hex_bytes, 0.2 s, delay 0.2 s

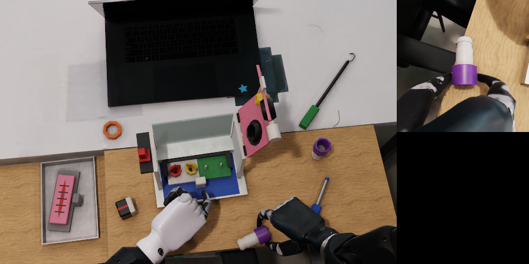R 139 1098 205, -50 85 -16, -41 -7 91, 33, tips 10 90 163, 11 145 178, -5 100 117, -19 108 113, -38 117 111. L -24 1036 267, -2 69 72, 93 -24 26, 53, tips 9 95 159, 11 168 162, 26 112 111, 34 109 111, 57 108 108. Camera 1117, 0 93 37, 100 0 0

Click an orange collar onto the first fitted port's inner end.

800800800800800800FFF8008008008008008008008008008008008008008008007827D378770D8F3942177800800800800800800800800800800800800800800800
